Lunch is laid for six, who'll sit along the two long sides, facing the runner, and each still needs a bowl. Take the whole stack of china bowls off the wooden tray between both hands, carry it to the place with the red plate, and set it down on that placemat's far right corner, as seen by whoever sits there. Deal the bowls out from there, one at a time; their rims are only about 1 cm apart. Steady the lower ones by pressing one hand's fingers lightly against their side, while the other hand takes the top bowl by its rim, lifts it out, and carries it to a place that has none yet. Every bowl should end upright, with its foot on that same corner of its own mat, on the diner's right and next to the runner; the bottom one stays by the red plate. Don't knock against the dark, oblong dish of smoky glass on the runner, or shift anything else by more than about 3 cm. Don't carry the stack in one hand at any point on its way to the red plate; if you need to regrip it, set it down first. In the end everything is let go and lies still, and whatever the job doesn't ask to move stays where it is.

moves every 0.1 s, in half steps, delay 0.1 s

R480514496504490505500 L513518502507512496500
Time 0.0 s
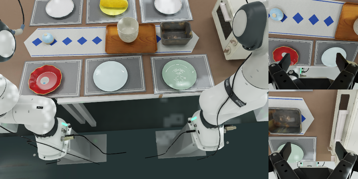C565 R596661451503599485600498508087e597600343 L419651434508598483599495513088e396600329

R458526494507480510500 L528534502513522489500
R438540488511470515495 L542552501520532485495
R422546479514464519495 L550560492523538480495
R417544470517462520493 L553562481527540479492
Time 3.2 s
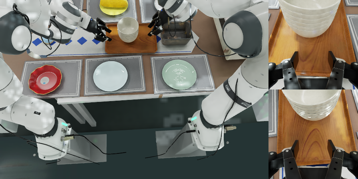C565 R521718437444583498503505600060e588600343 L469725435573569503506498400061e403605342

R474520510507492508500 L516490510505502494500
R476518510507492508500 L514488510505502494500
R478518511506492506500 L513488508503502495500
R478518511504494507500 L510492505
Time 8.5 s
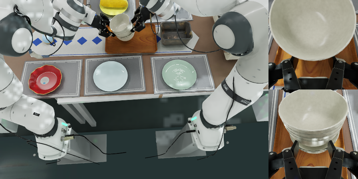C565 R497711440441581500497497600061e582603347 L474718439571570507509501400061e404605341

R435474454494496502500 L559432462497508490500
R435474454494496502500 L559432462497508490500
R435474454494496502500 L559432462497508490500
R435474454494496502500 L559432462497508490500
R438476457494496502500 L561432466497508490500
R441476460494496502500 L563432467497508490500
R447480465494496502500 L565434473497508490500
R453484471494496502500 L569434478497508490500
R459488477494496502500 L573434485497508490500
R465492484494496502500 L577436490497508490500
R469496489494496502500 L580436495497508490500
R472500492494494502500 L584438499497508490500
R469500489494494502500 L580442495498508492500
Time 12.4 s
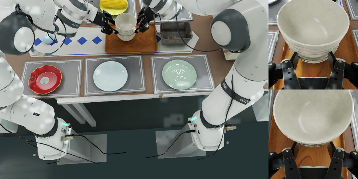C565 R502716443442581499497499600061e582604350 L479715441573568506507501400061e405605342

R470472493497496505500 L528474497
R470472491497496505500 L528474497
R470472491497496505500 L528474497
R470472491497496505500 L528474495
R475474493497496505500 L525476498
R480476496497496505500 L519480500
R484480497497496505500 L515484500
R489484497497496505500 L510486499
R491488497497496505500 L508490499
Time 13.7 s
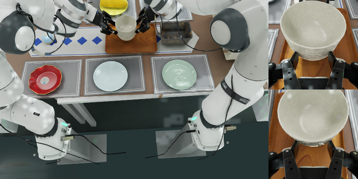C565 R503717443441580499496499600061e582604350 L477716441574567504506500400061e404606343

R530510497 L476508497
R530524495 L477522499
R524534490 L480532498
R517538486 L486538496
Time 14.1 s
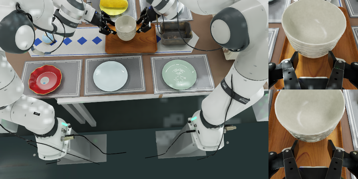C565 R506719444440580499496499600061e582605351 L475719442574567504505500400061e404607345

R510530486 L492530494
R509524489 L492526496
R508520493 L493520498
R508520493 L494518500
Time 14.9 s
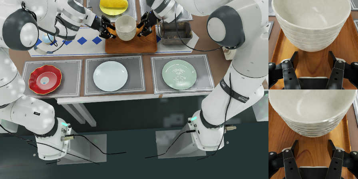C565 R506726443440580497495500600061e581606354 L475725441574567502504499400061e405608348

R506508494 L493508504
R505504494 L493504504
R505502494 L493502504
R505502494 L493502504
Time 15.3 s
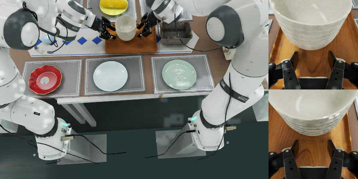C565 R507726443440580497495500600061e580606355 L475726441574567502504499400061e405609348

R505502494 L493502504
R505502494 L495502504
R503500497
hold
R501496497
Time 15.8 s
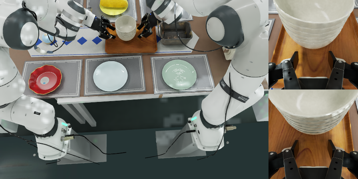C565 R507727443440580497495500600061e580606355 L474726442574567504505500400061e405609349

R499496498 L501502496
R499496498 L499502496
R499496498 L499502496
R499496498
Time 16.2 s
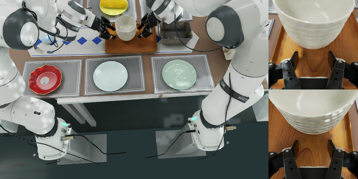C565 R507727443440580497495500600061e580606355 L474726441574567504505500400061e405609349

R502496499
R502496499
R502496499
R499496498
R499496498
hold
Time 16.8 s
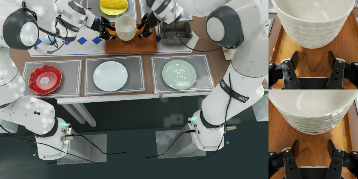C565 R507727443440580497495500600061e580606354 L474726441574567503505500400061e405609349

hold
hold
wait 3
R487502500499500511487 L504498501500500500486
R475502502498500520487 L509500503500500500486
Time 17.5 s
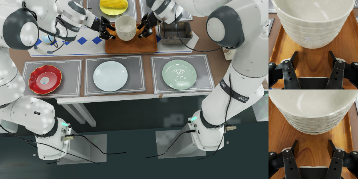C565 R507726443439579498496500600060e580606354 L474726441574567503505500400061e405609349

R471504501499498517487 L518500503500500500487
R473508500499496511500 L523500505
R471508501499496504500 L528498504
R466508500 L532496502
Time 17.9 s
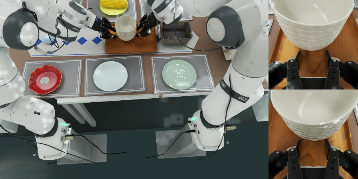C565 R504725442434575498496499600047e580606354 L476726441574567503505500400047e405609348

R463506501 L537494503
R454502500 L541490504
R446500496 L550486499
R437498493 L557484494
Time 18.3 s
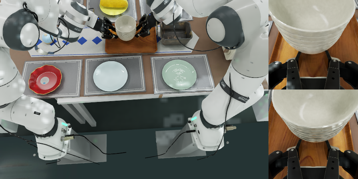C565 R503725442435576499497499600047e580606354 L477726441573568505506502400047e406609348

R437492493 L557478494
R437488493495496504500 L557474494496502495500
R437480493495496506500 L560466496496504495500
R436474495495494506500 L562458497496504495500
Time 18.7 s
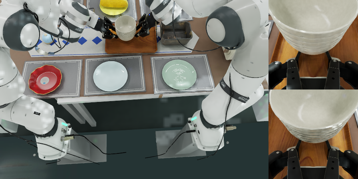C565 R503725442435576500498499600047e580606354 L477727441572569506506502400048e406609348

R434464496497494505500 L562450497496504495500
R432456498497494505500 L563440499496504495500
R434446496497492505500 L563430499496504495500
R435438493497492505500 L563422499496504495500
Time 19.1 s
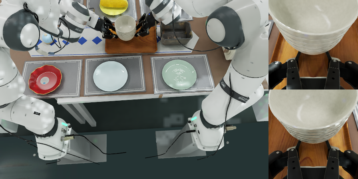C565 R503724443435576500498499600047e580606354 L477726442572569506507501400048e406608348

R434430492497492505500 L562412497496504493500
R433422488496492508500 L561404493498506492500
R429424483496492508500 L557404488498506492500
R426428478494492508500 L553406483496506493500
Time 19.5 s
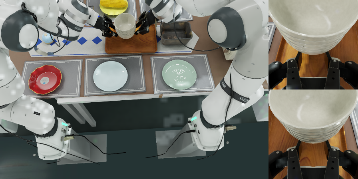C565 R502720444436577501499498600047e581605352 L477723443572569507508502400048e405607346

R422436472494492508500 L550416478495506491500
R419444469494492508500 L546424473493506492500
R416452466494492506500 L543428471493506492500
R416458466494492506500 L543432470493506492500
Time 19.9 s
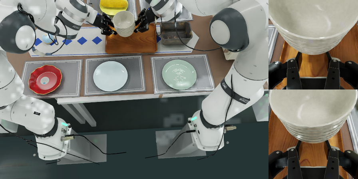C565 R501717443435576501499498600047e581604351 L475720442571570508508503400048e404606344

R418460465494492506500 L543434471495508491500
R421462469494492506500 L548434474495508491500
R426462473495492506500 L552434477495508491500
R429462474495492506500 L557432480495508491500
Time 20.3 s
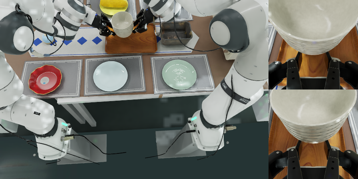C565 R499717442435576500499498600047e581604350 L474720441571570508509502400048e404605343

R431462476495492506500 L557432482494508489500
R432462478495492506500 L558432484494508489500
R432462478495492506500 L558434484494508489500
R432462478495492506500 L560434483495508491500
R432462478495492506500 L560434483495508491500
R423462470495492506500 L549430476495508491500
R413464465495492506500 L539426471495508491500
R397462453495492506500 L523420459495508491500
R384462445495492506500 L509416451496508489500
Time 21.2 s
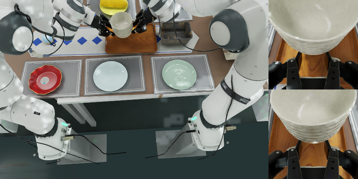C565 R497716441435576500498499600047e581604350 L472720439571570507509502400048e403605341

R375460437497492505500 L499416444496508489500
R371460432498492507500 L496416440498508488500
R371464430498492507500 L495418439499510490500
R373466429498494507500 L495422439499510490500
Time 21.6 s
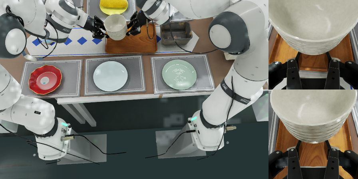C565 R488715435436576499498499600047e579604348 L463719434571570507510501400048e400602335

R373468429496494508500 L497424438499510490500
R374468429496494508500 L498426440498510488500
R373468429496494508500 L498426440498510488500
R371470432496494508500 L496428440498510488500
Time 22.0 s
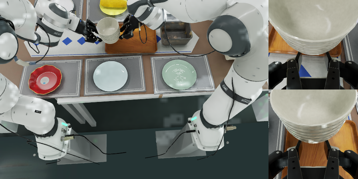C565 R479715428436577499498499600047e577604347 L454718427571570507510500400048e397600328

R369470433496494508500 L494430443499510490500
R367472433496494508500 L493430444501510489500
R367474433496494508500 L493432444501510489500
R369476439496494508500 L496432449501510489500
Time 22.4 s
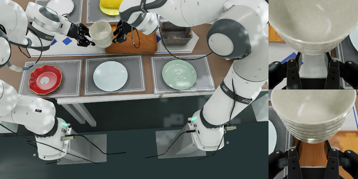C565 R470714421436577500498499600047e575604345 L445718420571570506509500400048e394598322

R381478450496494508500 L508432460499508490500
R388478458496494508500 L512430467501508489500
R392478465496494508500 L519430473501508489500
R395478466496494508500 L521430474501508489500
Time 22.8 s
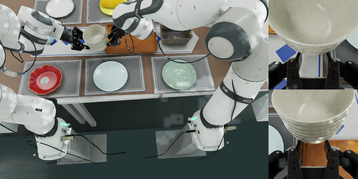C565 R464713416436577499498499600047e573604344 L438718415571570506508500400048e393598317

R398478470496494508500 L524432478501508489500
R403480472498494507500 L529432480501508489500
R405478473498494507500 L532432481499508490500
R407478473498494507500 L532430481498508488500
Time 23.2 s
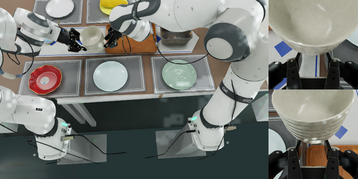C565 R461713414436577500498499600047e572605344 L436718413570571506509501400048e392597315

R407478473498494507500 L532430481498508488500
R407478473498494507500 L531430480500508487500
R410478476498494507500 L534430483500508487500
R416478479498492507500 L539432485501508489500
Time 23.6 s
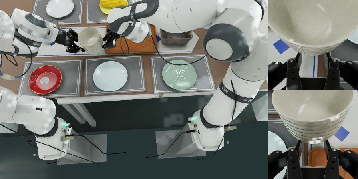C565 R459713412435576500498499600047e571605344 L434718411571570506508500400048e392597314

R419478482496494508500 L543430489499508490500
R421480483496494508500 L546430492499508490500
R421480483495494506500 L546432492499508490500
R421480483495494506500 L548432491499508490500
R421480483498494507500 L548432491499508490500
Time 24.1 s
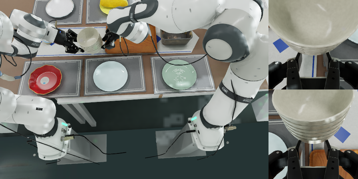C565 R458713412436576500498499600047e571605344 L433718411571570506508501400048e392597314

R423480483496494508500 L548432491499508490500
R424480484496494508500 L548432491499508490500
R412484475496494508500 L537428484499508490500
R402486468496494508500 L524426478499508490500
R384490457498494507500 L507424464498508488500
R370494449498492507500 L494422456498508488500
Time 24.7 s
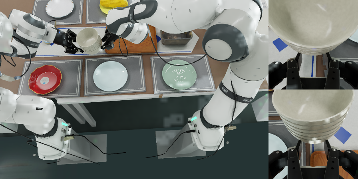C565 R455713410435576500498499600047e569606344 L430718409570571505508500400048e391597311

R364492443498492507500 L488424449500506487500
R362492441497492505500 L486426448502506487500
R364490441497494505500 L487428447502506487500
R364488443498494507500 L488430449502508487500
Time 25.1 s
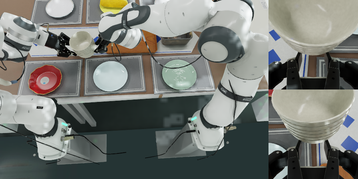C565 R447714405436577499498499600047e566607345 L421718403570571506508500400048e390597307

R364486443498494507500 L488432449502508487500
R365486444498494507500 L489434451500508487500
R367486444496494508500 L491438451500508487500
R370488447498494507500 L496440453501508489500
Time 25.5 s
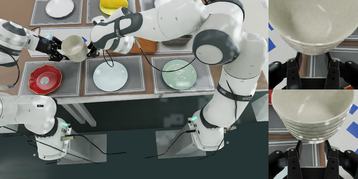C565 R437714398436577499498499600047e562610344 L412718397571571505508499400048e389598302

R386486459498494507500 L509440463503508489500
R394490463498494507500 L517446469503506489500
R399492467498494507500 L525450473500508487500
R404492470501496508500 L529452474500508487500
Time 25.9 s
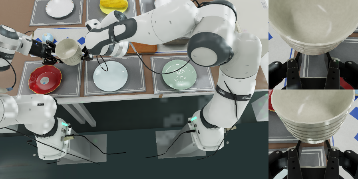C565 R431715394436577498497500600047e558612345 L406720393570571506509500400048e389598300

R405492472501496508500 L533452477500508487500
R410492474501496508500 L538456480500508487500
R416494479499496509500 L543458482500508487500
R419494482499496509500 L546462487498508488500
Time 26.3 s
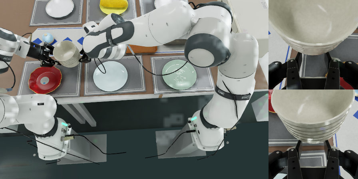C565 R429717393436577498497500600047e556613345 L404721392570571507509501400048e389598299

R419496484499496509500 L547464489498508488500
R419496484499496509500 L548466491498508488500
R420492486501496508500 L548464491498508486500
R420486486501496508500 L548462493498508486500
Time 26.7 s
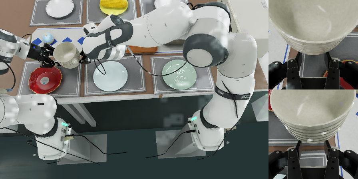C565 R429719392437577497497501600047e556613345 L404722391570571507509501400048e389598299

R420480488501496510500 L550460492498508486500
R420478488501496510500 L551460494498508486500
R420476488501496510500 L551460494498508486500
R420476488501496510500 L551460494498508486500
R420476488501496510500 L551460494498508486500
R420476488501496510500 L551460494498508486500
R419486488501496510500 L551468494498508486500
R418496486501496510500 L548476493498508486500
R418502486501496510500 L548482493498508486500
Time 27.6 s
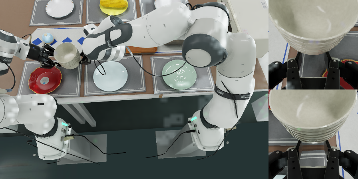C565 R429720392437578497496501600047e555614346 L403722391570571507509501400048e388598300

R417506489501498510500 L548486493498508486500
R417504491502496512500 L549486497498508486500
R418498495502496512500 L550486499498508486500
R419492496502496514500 L552486500498506486500
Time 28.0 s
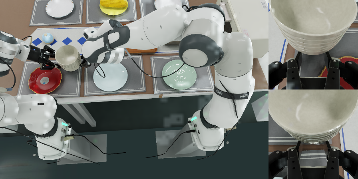C565 R429726390438579497496501600047e553616347 L403725390570571506507501400048e388598302

R420484498500498515500 L553486502498506486500
R434482498500498515500 L547486504498506486500
R446484501498498513500 L541488504498506486500
R461488504498498513500 L533490506496506487500
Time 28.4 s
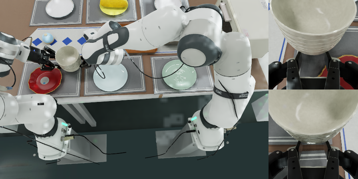C565 R428726391437578498496500600047e553617348 L402726390570571507508502400048e388598303

R479492507497498511500 L526492509496506487500
R490494509499498511500 L520492510496506489500
R502498512501498508500 L512494511494506489500
R508498512 L501492510495506491500
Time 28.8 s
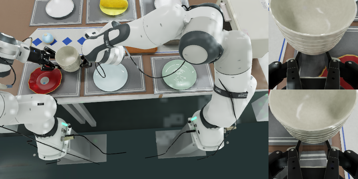C565 R429725391434575497495500600047e554616349 L403727390572569507507502400048e387597305

R516500510 L492492509496506493500
R530486507 L492492509496504493500
R544468505501500497500 L492494507496504495500
R546440500506500486495 L493496504495504497500
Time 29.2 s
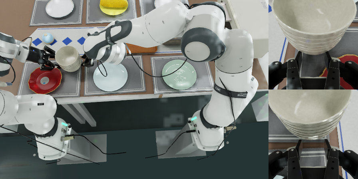C565 R432724393434575498496499600047e557614348 L402726390573568506507502400048e387597307

R544420492510498474495 L495496504495504497500
R536408482513500462491 L495496504495504497500
R532406475516502457495 L495496504495504497500
R524414476517502455492 L495498504
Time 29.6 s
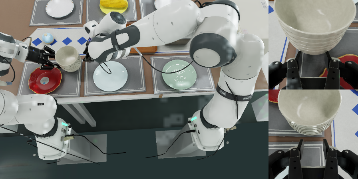C565 R437710391449586504494492600038e562608340 L402725391574567506507501400048e386597308

R517424482519502454500 L496500501
R491442486521502453494
R467458489523504453500
R441484487522504457500 L499500496
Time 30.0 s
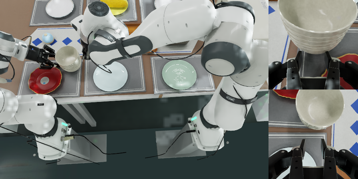C565 R438698384470595511491485599032e562606334 L402726392575566504505500400048e386597310

R419508488521504462500 L499500496
R403528491520502464500 L499500496
R399540499521502466500
R416536512517504476500
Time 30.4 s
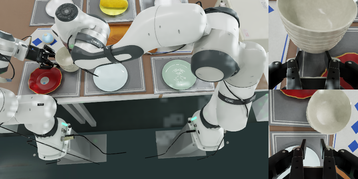C565 R430697377484597516488482598032e554611332 L401726391574567503504500400048e386597310

R426538517517504480500
R439536519517504482500
R447534519516504484500
R455528518515504487500
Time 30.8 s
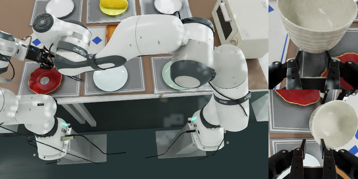C565 R422702375493598520486479597032e543620332 L401726391574567503505499400048e386597310

R465530522513504489500
R477532526512504492500
R484532528511504494500
R488532527510504497500
